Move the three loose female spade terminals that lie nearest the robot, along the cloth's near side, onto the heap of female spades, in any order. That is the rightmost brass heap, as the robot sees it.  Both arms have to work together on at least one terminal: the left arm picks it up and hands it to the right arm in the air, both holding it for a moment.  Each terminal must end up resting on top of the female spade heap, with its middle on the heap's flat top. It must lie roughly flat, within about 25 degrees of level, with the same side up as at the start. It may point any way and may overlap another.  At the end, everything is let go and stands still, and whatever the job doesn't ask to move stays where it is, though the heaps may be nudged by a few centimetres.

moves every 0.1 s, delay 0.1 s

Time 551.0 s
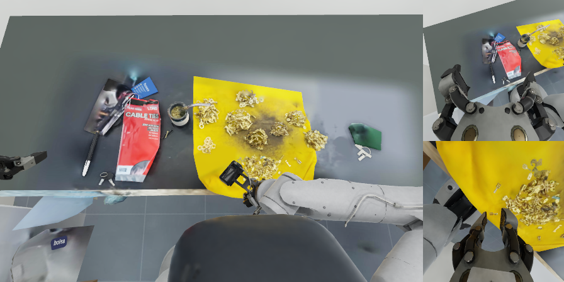C572 R535710273480596517566500575023e625639251 L402634294532556576593498462121e387651188

R501502501500501500482
R501502501500500500484
R501502500500500500484
R501502500500501500484
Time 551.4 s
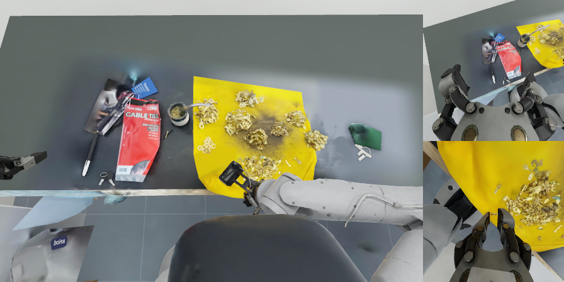C572 R534711273480596517566500575016e624639251 L402634294532556576593498462121e387651188

R502497500
R502493500
R501488501
R499484502
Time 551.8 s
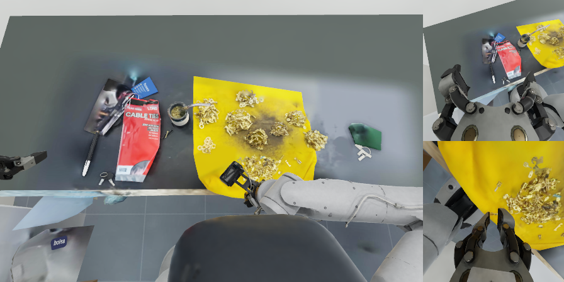C572 R535709272480597516566501575016e625639251 L402634294532556576593498462121e387651188

R499486502
R500490502
R500494502e500491501
R500497502e500492501
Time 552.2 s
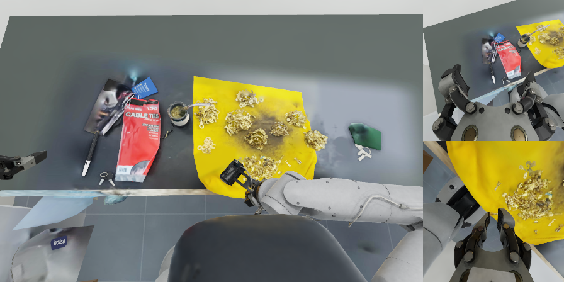C572 R535705273480597517566501575016e625637251 L402634294532556576593498462121e387651188

R501499502
hold
hold
hold
R504495504 L507503500499504500460
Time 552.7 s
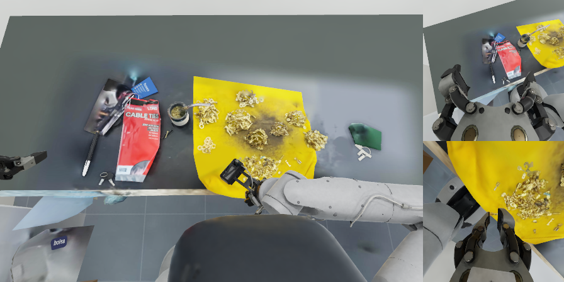C572 R535704273480596517567501575016e625635251 L402634294532556576593498462121e387651188

R508490507 L514506499498507501460
R519490518500499500490 L525512499497513502460
R529493527 L534517499496517502460
R541496536501501500490 L543523498494522503460e492479501
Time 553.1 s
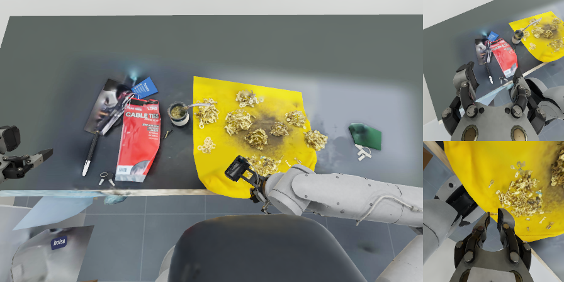C572 R540702276479597516564501577016e629633248 L409637293541559570586499450071e387649188

R546498540 L549526498494525504460e490472504
R551499544501501500490 L552530497493527505472
R553499545 L555531497493528505485
R554499545501501500490 L555530497494528506495
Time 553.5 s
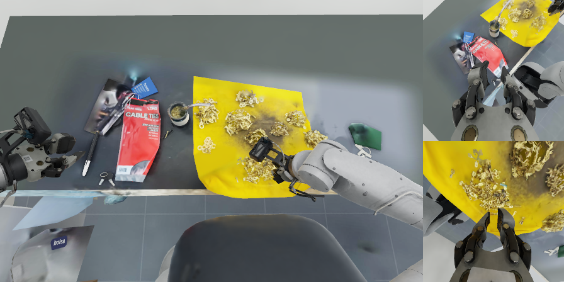C572 R558702291479597516562501578016e636632238 L430647292559566546562499422023e383639193

R553499545 L554530496495529507500
R549499542500501500490 L554530496496529508500
R545499539 L554531496496528508500
R537501533501500500490 L553532496497528508500
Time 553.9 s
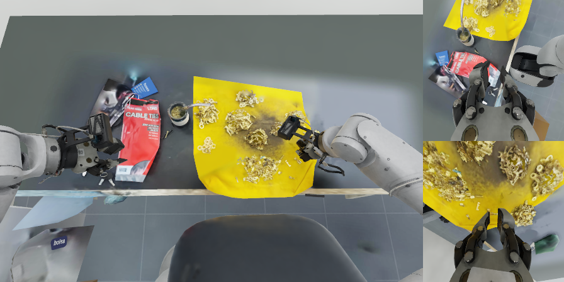C572 R577702305479597515561501579016e638632234 L451657290566572520530500404020e381624205

R530502527 L552532496497529509500
R521505519 L553532495498529509500
R515508513 L554530496500529508500
R507508506 L555530496501529508500
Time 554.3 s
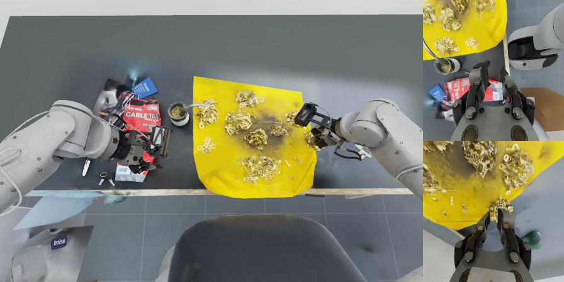C572 R590703316479596516561500579016e637632235 L476670287559580490484500401020e393602233

R504507502 L551531496501530510500e573460563
R501505500 L552530497502530508500e574479556
R501503499 L551531498504529508500
L553531498505529507500
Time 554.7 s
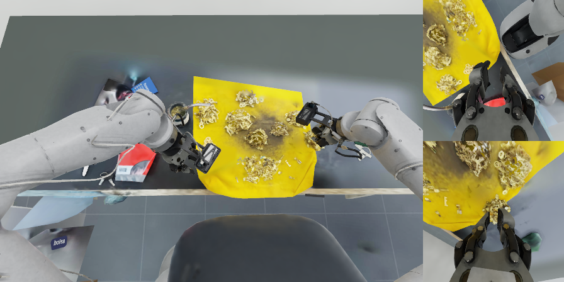C572 R592705317479596516561500579016e637632236 L497682285541587472444499417020e421590255

L555531497504529505500e576509533
L548531497504527505500e569515524
L542532498505525505500
L533530498504520502500
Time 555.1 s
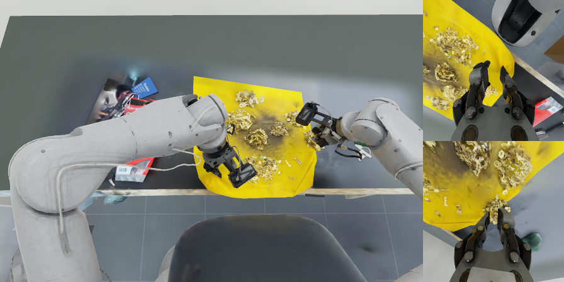C572 R592705317479596516561500579016e637632236 L517694284521592466416499446020e448594267

L526528498503517501500
L515523500502512501500e537506499
L511518499502509500500e534497495
L499512502503505502500
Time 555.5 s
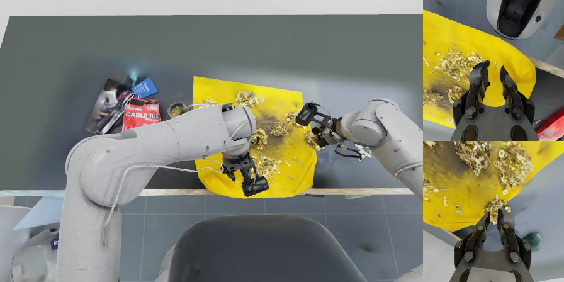C572 R592705317479596516561500579016e637632236 L526705282512593466406500467020e463601269

L498507502501503502500
L499503501e509497497
Le507496497
hold
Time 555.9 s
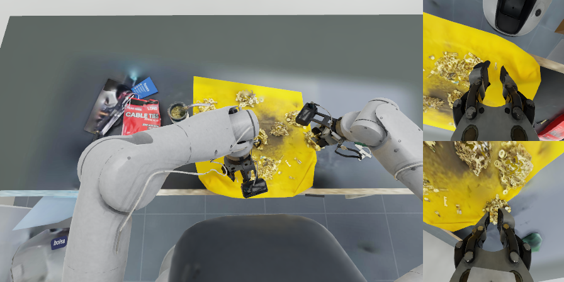C572 R592705317479596516561500579016e637632236 L526707283509594467404499471020e469601268

hold
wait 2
R500502500
R500504500
R500505500
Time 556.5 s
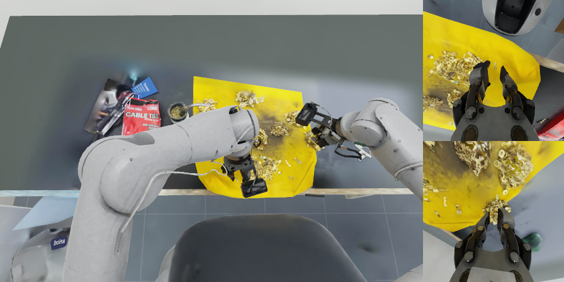C572 R592706317479596516561500579016e637632236 L526707283509594467404499471020e469600268

R500504500
R500503501
R500504501
R500500500
